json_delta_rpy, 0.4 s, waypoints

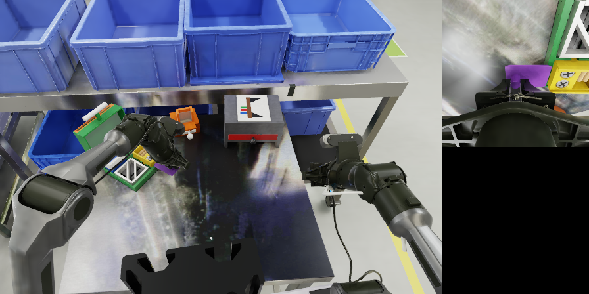R 266 -323 160, 64 -6 -77, 9 100 0, 64. L 429 59 56, 24 -22 -95, 65 76 -1, 15. Camera -116 -6 739, 65 -9 -76, -14 -99 0

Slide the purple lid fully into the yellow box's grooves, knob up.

{"right": {"position": {"x": 0.1, "y": 0.0, "z": 0.1}, "grip": 0.74}, "left": {"position": {"x": 3.5, "y": 0.2, "z": 9.3}, "rotation": {"roll": -0.4, "pitch": -1.3, "yaw": -0.4}, "grip": 0.00}}
